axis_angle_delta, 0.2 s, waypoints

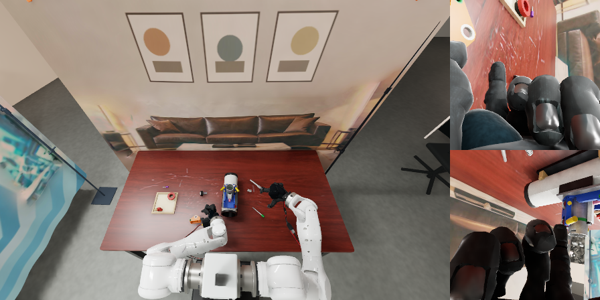R 411 -246 246, -14 40 -91, -94 -33 0, 72, tips -76 -109 163, -51 -199 171, -30 -151 102, -14 -149 95, -2 -130 70. L 360 157 97, 1 77 -64, 100 -3 -2, 32, tips -28 134 202, -12 166 191, -1 133 118, 2 131 100, 14 126 83. Camera -71 -30 1282, 63 4 -77, 4 -100 -2

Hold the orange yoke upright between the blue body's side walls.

right position: 0.0 0.0 0.0; rotation: -0.29 0.13 0.95 0.4; gripper: 7.4; thumb: 0.1 -0.1 0.0; index: 0.0 0.0 0.0; little: 0.0 0.0 0.0
left position: -0.6 -0.8 -1.4; rotation: 0.99 -0.09 0.09 5.0; gripper: 3.1; thumb: 0.0 0.0 0.0; ring: 0.0 0.0 0.0; little: 0.0 0.0 0.0
